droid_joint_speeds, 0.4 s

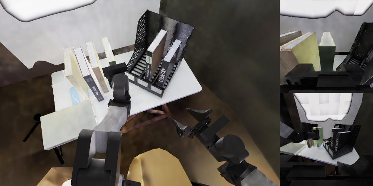R joints 43 79 32 42 -3 0, 304 40 165, 70 71 -8, 72 -70 0, 74. L joints 6 99 49 38 -24 -4, 471 365 126, 85 49 -19, 50 -87 -1, 26. Camera 93 168 744, 44 8 -90, 19 -98 0

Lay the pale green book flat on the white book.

[0.00, 0.00, 0.00, 0.00, 0.00, 0.00, 0.00, 0.00, 0.01, 0.00, 0.01, 0.00, 0.00, 1.00]
